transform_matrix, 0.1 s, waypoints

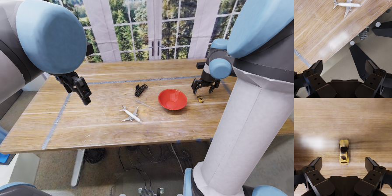R 554 -320 61, -1 0 -100, 0 -100 0, 85. L 330 243 308, 0 -2 -100, -66 -75 1, 85. Camera 0 46 623, 69 -5 -72, -8 -100 -1
right matrix: 1.000 0.000 -0.009 0.554 0.000 -1.000 0.004 -0.320 -0.009 -0.004 -1.000 0.061; gripper: 0.085
left matrix: 0.751 -0.660 0.005 0.330 -0.660 -0.751 -0.015 0.243 0.014 0.008 -1.000 0.308; gripper: 0.085

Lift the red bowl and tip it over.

right matrix: 1.000 -0.003 0.004 0.556 -0.003 -1.000 0.000 -0.320 0.004 0.000 -1.000 0.067
left matrix: 0.752 -0.660 0.005 0.330 -0.660 -0.751 -0.015 0.243 0.014 0.008 -1.000 0.308
